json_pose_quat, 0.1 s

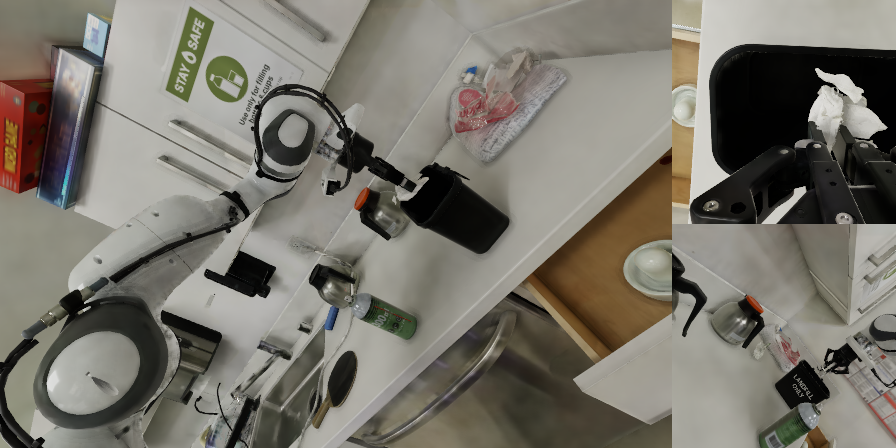R 697 -120 207, 0 -1 -100, 80 61 -1, 14. Camera 200 -488 454, 61 75 -23, 23 -46 -86
{"arm": {"position": [0.697, -0.120, 0.207], "rotation": [0.000, -0.444, -0.896, 0.004], "gripper": 0.014}}

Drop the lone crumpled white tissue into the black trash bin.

{"arm": {"position": [0.699, -0.122, 0.161], "rotation": [-0.003, -0.447, -0.894, 0.001], "gripper": 0.000}}
